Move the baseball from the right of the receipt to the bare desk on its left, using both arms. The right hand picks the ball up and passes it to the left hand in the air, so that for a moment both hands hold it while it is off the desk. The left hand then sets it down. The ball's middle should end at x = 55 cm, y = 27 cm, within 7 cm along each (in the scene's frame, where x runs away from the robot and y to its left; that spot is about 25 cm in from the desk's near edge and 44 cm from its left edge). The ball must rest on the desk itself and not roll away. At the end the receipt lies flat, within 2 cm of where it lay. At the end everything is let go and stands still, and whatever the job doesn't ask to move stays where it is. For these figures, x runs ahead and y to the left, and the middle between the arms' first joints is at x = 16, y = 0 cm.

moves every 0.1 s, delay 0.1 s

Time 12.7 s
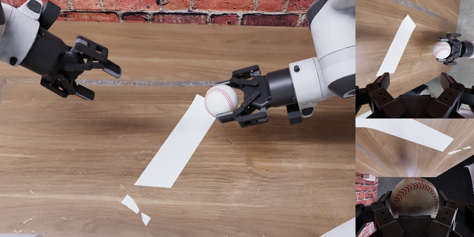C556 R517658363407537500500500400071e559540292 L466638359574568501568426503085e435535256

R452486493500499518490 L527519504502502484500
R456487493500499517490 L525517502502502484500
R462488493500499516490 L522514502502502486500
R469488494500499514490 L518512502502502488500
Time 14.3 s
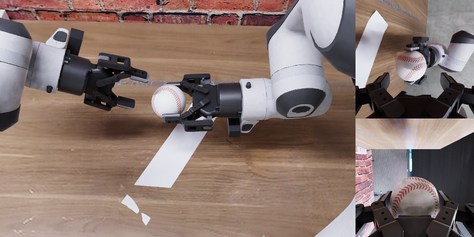C556 R490655361400507500500500400071e553545304 L481646361592540501540408502085e431536277

R498489499500499504490 L501503498
R498489499500499504490 L501502498
R498489498500499504490 L501502498
R498489498500498504490 L501503497
R498489498500498504490 L502503497
R498489498500498504490 L502503497
R498489498500498504490 L511509498
R498489497500498504490 L521516499
R499491498500499503490 L528522500
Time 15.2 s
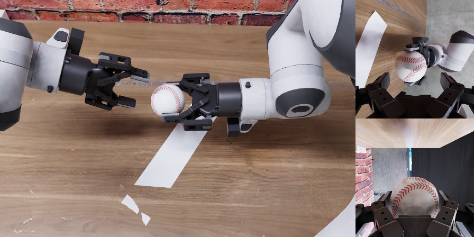C556 R489654361400505500500500400071e553545305 L483646362592538501538408501085e431536278

R500494498 L530526500
R501495498 L522523501
R501495499 L519521501502501503500
R501495498 L516518502502500503500
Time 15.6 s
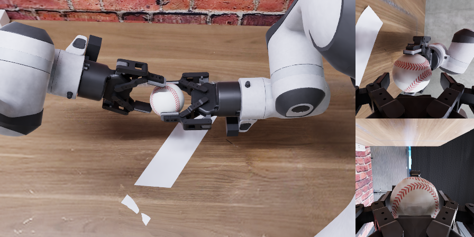C556 R489654361400505499501500400071e553545305 L490650361593537500537407502085e432537282

R501495498 L513515502502500503500
R501495499 L512514500502500503500
R501495499 L511514500502500503500
R501495499 L510513500502500503500
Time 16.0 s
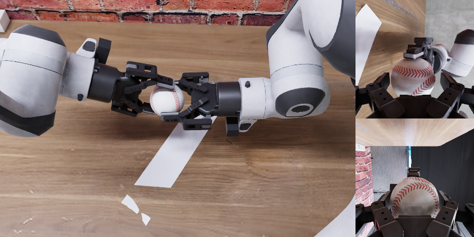C556 R489654361400505499501500400071e553545305 L494652362593537501537407502085e433538285

R501495499 L510513499502501503500
R501495498 L509513499503501503500
R501496499 L507513500503501503500
R502497499 L506512500503500504500
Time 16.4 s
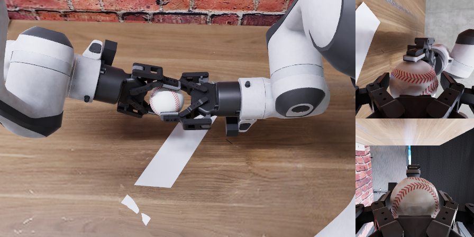C556 R489653361400504499501500400071e553545305 L497654362593536500536407502085e434538286

R502497499 L505512499502500504500
R502497499 L504510499502500504500
R502497499 L503509499502500503500
R502497499 L501509499502500503460
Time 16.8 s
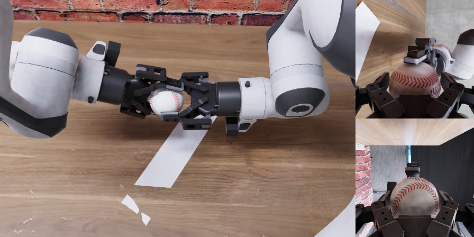C556 R489653361400504499501500400071e553545305 L499654362593537501537407502085e434538287

R502497499 L501509499502500503460
R502498499 L500509499502501503460
R502498499 L501508498502501503460
R502499499 L500508498502501503460
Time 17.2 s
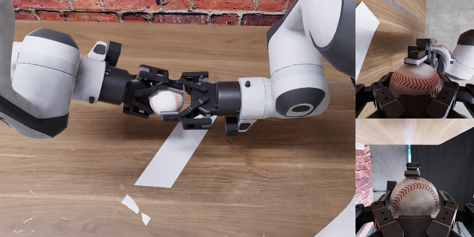C556 R489653361400503499501500400071e553545305 L499654362593536501536407502070e434538287

R502499499 L498508499503501503460
R502499499 L498508499503500503460
R502499499 L498508499503500503490
R502499499 L498508499503500503490
R502499499 L498508498503500503490
R502499499 L498508498503501503490
R502499499 L498508498503501503490
L497508498502501503490
L497508498502501503490
L497508498502500503490
L497509498502500503490
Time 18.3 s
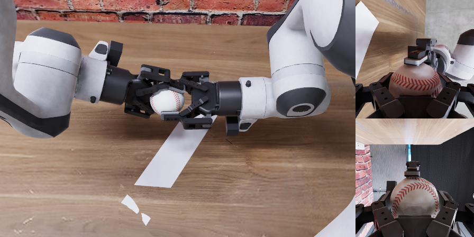C556 R490653361400503499501500400071e553545304 L500654363593536501536407502070e434538287

L496509498502500503490
L496509498502500503490
L496509498502500503490
L496509498502500504490
R499500499500500500514 L495509498502500504490
R499500499500500500514 L495509498502500504490
R499500499500500500514 L495509498502500504490
R499500499500500500507 L496507497502501503490
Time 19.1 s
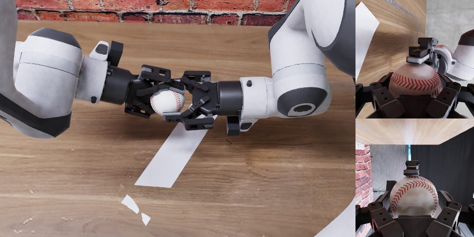C556 R490652361400503499501500400085e553545304 L499655363593538501538407502070e435538288

R499502499 L498505497
R498504500 L498503496
R498505500 L499503496
R498505500 L499502496
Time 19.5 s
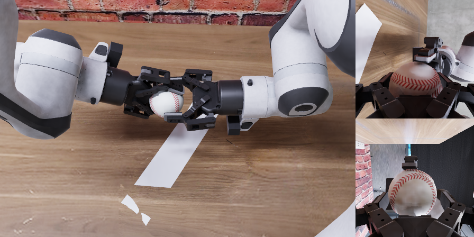C556 R490651361400503499501500400085e554544303 L499656363592538501538408501070e435539288

R498505500 L499502496
R498505501 L499502497
R498505501 L499502497
R508504501 L487498496501501506490
R517504501 L474494496501501510490
R527503501 L461491496500501515490
R534501502 L452486496500500517490
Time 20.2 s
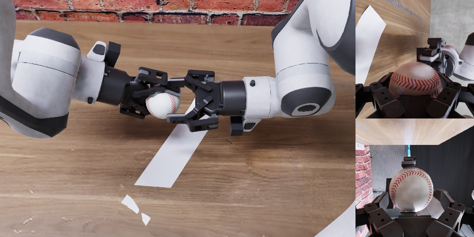C556 R492652360400504499501500400085e554544303 L496657363590543501543410500070e434538287

R536500502 L448483495500499519490
R525500503 L460485492500499514490
R524500503 L460490490499499514490
R525500503 L457496489499499516490
